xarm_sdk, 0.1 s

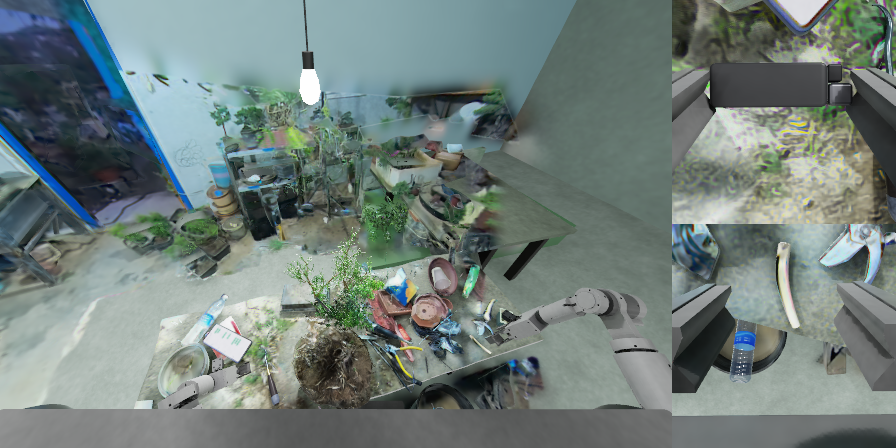R 430 -565 122, 16 9 -98, 50 -86 1, 52. L 318 333 96, 35 11 -93, 35 -93 2, 66. Base. Camera 105 0 952, 73 0 -68, 0 -100 0
right.set_servo_cartesian([430.2, -565.4, 122.2, 179.7, -10.5, 30.2])
right.set_gripper_position(595)
left.set_servo_cartesian([317.5, 332.9, 96.2, 178.5, -21.2, 21.3])
left.set_gripper_position(757)
base.move(0.0, 0.0, 0.0)

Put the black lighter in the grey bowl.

right.set_servo_cartesian([430.0, -565.4, 122.3, 179.7, -10.5, 30.2])
right.set_gripper_position(586)
left.set_servo_cartesian([316.2, 369.8, 113.7, 178.9, -18.5, 22.6])
left.set_gripper_position(637)
base.move(0.0, 0.1, 0.0)
